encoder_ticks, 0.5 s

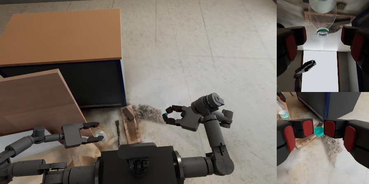R joints 8 93 32 104 -66 -113 23, 458 -251 389, 50 70 -50, 82 -58 1, 3. L joints -99 -4 145 -102 -158 39 -61, 380 310 274, 27 -77 -58, 95 30 5, 106. Camera -98 4 1619, 53 -3 -85, -7 -100 -1
2141,3104,2413,3233,1297,767,2315,3,922,2001,3702,892,250,2489,1350,106

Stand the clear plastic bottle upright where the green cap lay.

2141,3104,2413,3233,1297,767,2315,0,932,2019,3725,841,282,2400,1314,106
